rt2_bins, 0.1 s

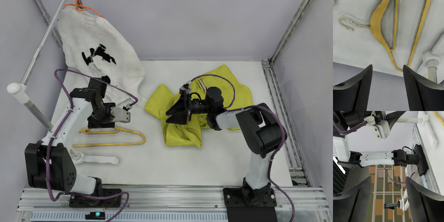R 278 13 195, -4 100 -1, -2 -1 -100, 55. L 285 309 145, 20 0 -98, -98 -4 -20, 48. Camera -159 17 969, 51 1 -86, 0 -100 -1

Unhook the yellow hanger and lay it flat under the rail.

0 128 128 128 128 128 128 90 128 128 128 128 128 128 113
